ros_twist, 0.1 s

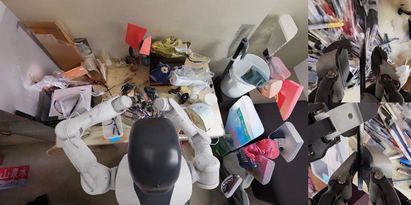R 453 54 161, 31 64 -70, 12 -76 -64, 6. L 510 69 154, 45 -43 -78, 13 -84 53, 26. Camera 55 -13 1265, 35 -2 -94, -7 -100 -1

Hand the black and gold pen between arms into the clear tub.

right_twist: {linear: {x: 0.000, y: 0.000, z: 0.000}, angular: {x: 0.00, y: 0.00, z: 0.00}}
right_gripper: {position: 0.000}
left_twist: {linear: {x: 0.000, y: 0.000, z: 0.000}, angular: {x: 0.00, y: 0.00, z: 0.00}}
left_gripper: {position: 0.023}
